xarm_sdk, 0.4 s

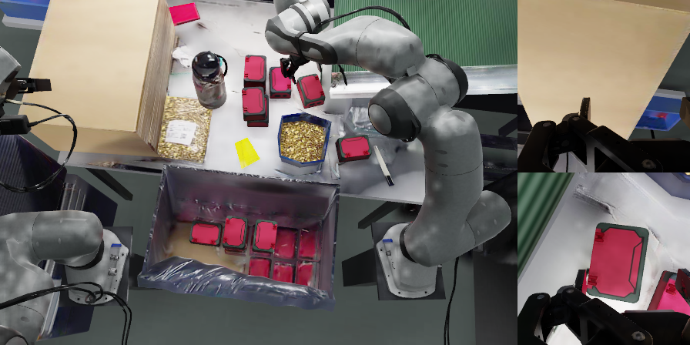R 545 -187 100, -31 -27 -91, -39 91 -14, 88. L 353 533 401, 48 0 -88, -1 100 -1, 88. Camera -150 1 1292, 30 -2 -96, -2 -100 1
right.set_servo_cartesian([544.6, -187.0, 100.2, -171.6, -22.8, -160.3])
right.set_gripper_position(850)
left.set_servo_cartesian([352.8, 532.7, 400.7, -179.4, 28.9, -178.8])
left.set_gripper_position(850)

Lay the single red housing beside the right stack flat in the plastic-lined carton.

right.set_servo_cartesian([554.4, -192.0, 94.1, -171.7, -23.2, -159.8])
